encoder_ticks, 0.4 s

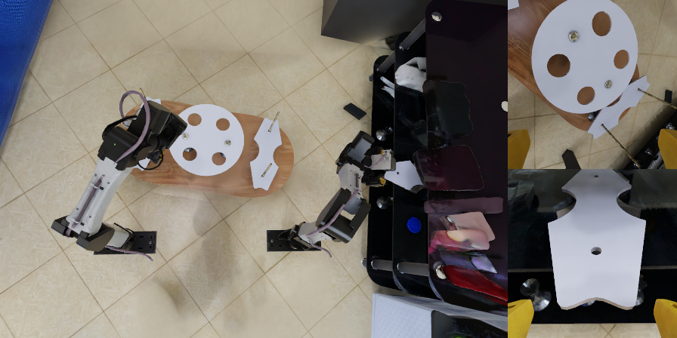R joints -30 95 53 -4 59 43, 253 -621 309, -12 -92 -37, -99 14 -2, 82. L joints -31 92 114 -84 1 -79, 293 127 480, 39 -26 -88, 64 -61 46, 84. Camera -14 -4 1370, 24 -12 -96, -1 -99 12
1704,3126,2646,2001,2723,2535,82,1690,3091,3342,1088,2065,1149,84

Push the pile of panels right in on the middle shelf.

1677,3141,2647,2030,2703,2486,83,1690,3091,3342,1088,2065,1149,84
